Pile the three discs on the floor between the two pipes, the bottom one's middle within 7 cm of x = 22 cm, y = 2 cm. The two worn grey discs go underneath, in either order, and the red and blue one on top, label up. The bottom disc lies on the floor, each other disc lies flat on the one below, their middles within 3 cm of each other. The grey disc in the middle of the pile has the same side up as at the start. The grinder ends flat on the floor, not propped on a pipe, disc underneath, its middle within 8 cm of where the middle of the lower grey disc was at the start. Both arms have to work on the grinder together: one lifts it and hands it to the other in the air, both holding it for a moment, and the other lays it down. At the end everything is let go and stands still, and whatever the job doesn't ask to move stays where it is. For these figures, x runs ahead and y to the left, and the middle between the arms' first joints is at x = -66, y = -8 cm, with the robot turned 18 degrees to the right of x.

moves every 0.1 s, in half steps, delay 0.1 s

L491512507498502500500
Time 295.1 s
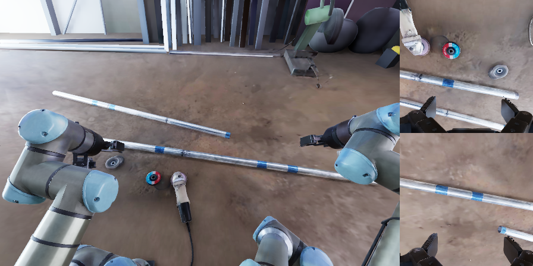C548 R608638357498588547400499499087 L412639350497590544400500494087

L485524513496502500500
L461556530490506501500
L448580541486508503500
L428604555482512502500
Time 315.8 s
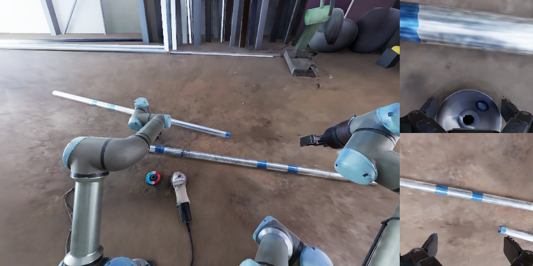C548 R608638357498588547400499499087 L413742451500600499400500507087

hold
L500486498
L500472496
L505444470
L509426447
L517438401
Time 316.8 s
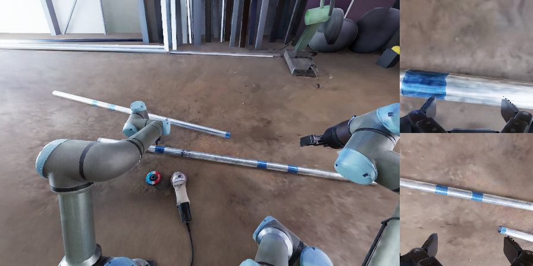C548 R608638357498588547400499499087 L418731426500600499400500507087

L528492356
L528492356
L528494356
L530494356
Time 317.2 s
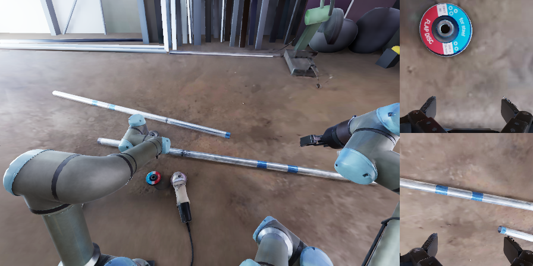C548 R608638357498588547400499499087 L422730400500600499400500507087

L530494356
L527496368
L523498382
L516502419
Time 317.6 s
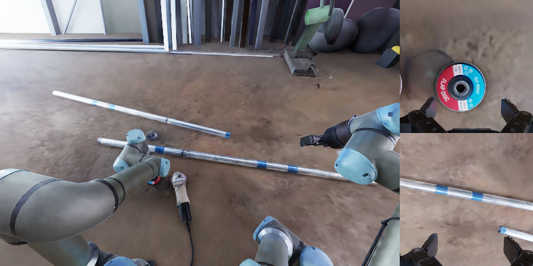C548 R608638357498588547400499499087 L427730375500600499400500507087

L511504449
L504504482
L503500492
hold
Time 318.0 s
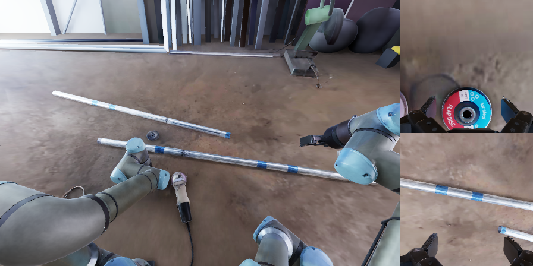C548 R608638357498588547400499499087 L429731366500600499400500507087

hold
L500512500
L500528500
L500554500
L502568498
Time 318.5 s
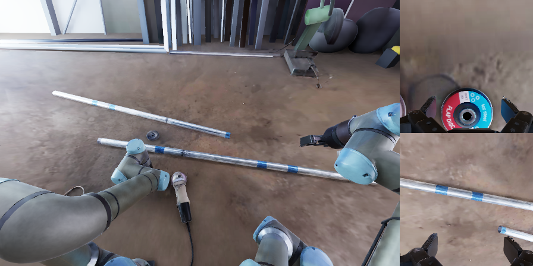C548 R608638357498588547400499499087 L429733366500600500400500507087

L500562498
L500546498
L501526508
L500516516
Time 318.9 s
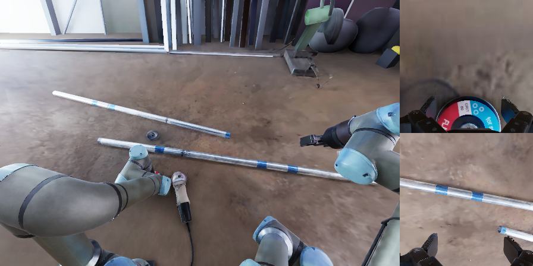C548 R608638357498588547400499499087 L429744366500600500400500507087

L502506516
L501500512
L502498504500502500460
L500496504500502500460
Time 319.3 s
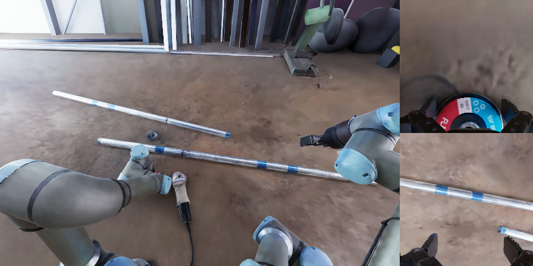C548 R608638357498588547400499499087 L429745368500600500400500507087

L500498502500500500460
L500492502500500500460
L500496502502500500460
L500494500500500500460
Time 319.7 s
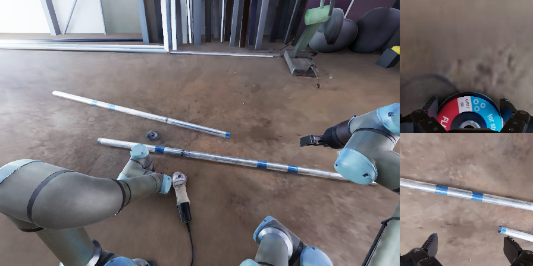C548 R608638357498588547400499499087 L429745367500600499400500508084

hold
hold
hold
hold
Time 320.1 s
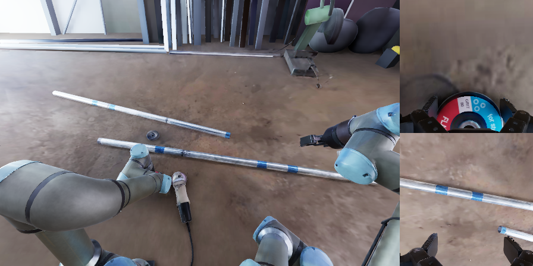C548 R608638357498588547400499499087 L429744367500600499400500508084

L500482502
L500466502
L496430518
L495408536
L486416583
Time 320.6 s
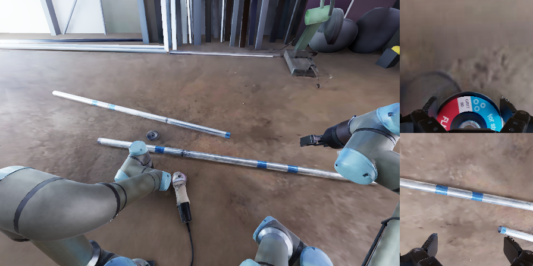C548 R608638357498588547400499499087 L429737369500600499400500508084

L479446617
L472480648
L470494650
L469502654
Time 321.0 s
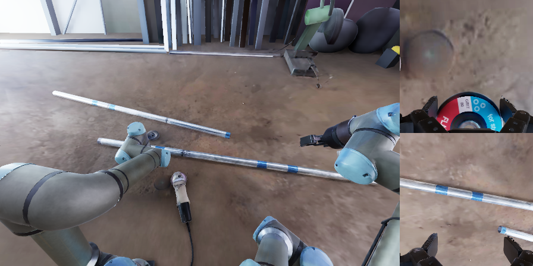C548 R608638357498588547400499499087 L425728390500600499400500508084

L469500654
L469500654
L469502654502500500490
L469504654
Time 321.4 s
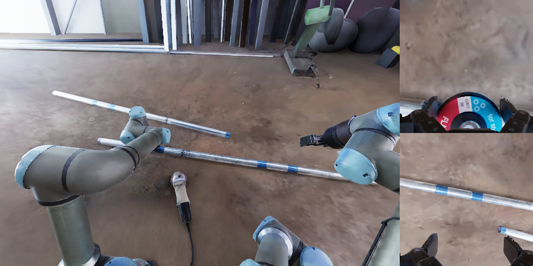C548 R608638357498588547400499499087 L420727418500600500400500508084

L471504654
L473512634
L477520614
L486540565
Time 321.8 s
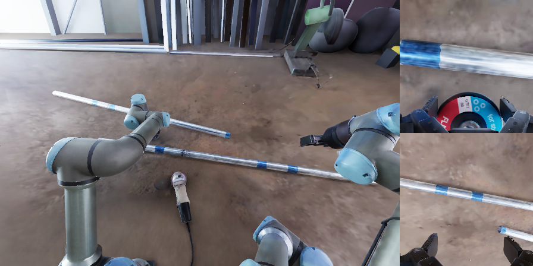C548 R608638357498588547400499499087 L415728444500600501400500507084

L493550533
L498550502
L498538500
L500522498498500500514
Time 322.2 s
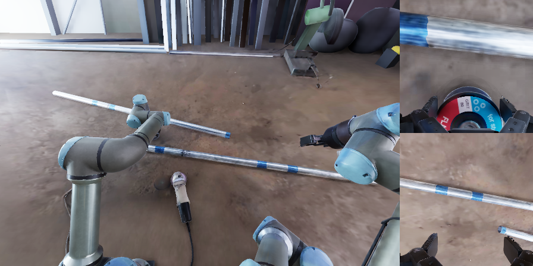C548 R608638357498588547400499499087 L413736451500600501400500507084

L500514498
L500506498
hold
hold
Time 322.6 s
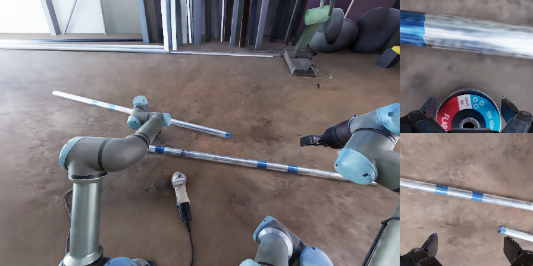C548 R608638357498588547400499499087 L413738451500600500400500507087

hold
R488506501498508500500 L500488498
R474512500498516502500 L500472498
R438530500495538506500 L499430492
